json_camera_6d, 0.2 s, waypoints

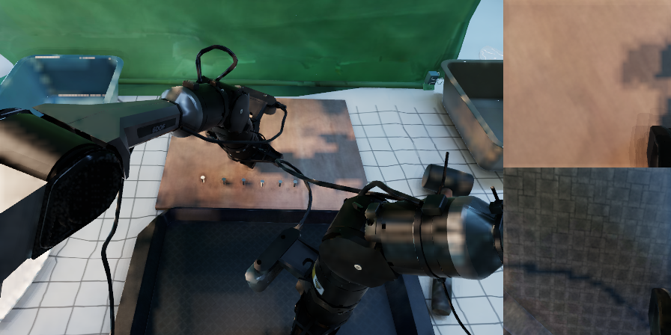R 85 206 480, -5 66 75, 65 -55 53, 6. L 1 -17 688, 19 32 93, 87 38 -31, 0. Camera 531, 3 -67 -74
{"right": {"position": [0.085, 0.206, 0.480], "rotation": [-0.759, -0.514, 0.400, 0.650, -0.548, 0.527], "gripper": 0.006}, "left": {"position": [0.001, -0.017, 0.688], "rotation": [0.449, -0.870, 0.206, 0.873, 0.378, -0.306], "gripper": 0.000}}

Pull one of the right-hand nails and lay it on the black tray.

{"right": {"position": [0.085, 0.220, 0.491], "rotation": [-0.761, -0.494, 0.421, 0.648, -0.552, 0.524], "gripper": 0.004}, "left": {"position": [-0.001, -0.011, 0.689], "rotation": [0.454, -0.863, 0.223, 0.873, 0.380, -0.305], "gripper": 0.000}}
